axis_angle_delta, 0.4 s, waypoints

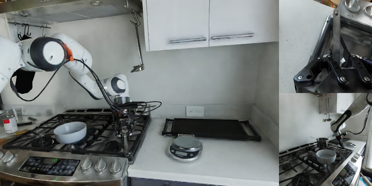R 621 11 91, -29 -30 -91, -72 69 1, 34. Camera 5 -628 545, 74 63 -23, 63 -77 -8

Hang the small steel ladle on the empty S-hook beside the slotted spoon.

position: 0.0 0.0 -1.6; rotation: -0.30 -0.26 -0.92 0.4; gripper: 3.4
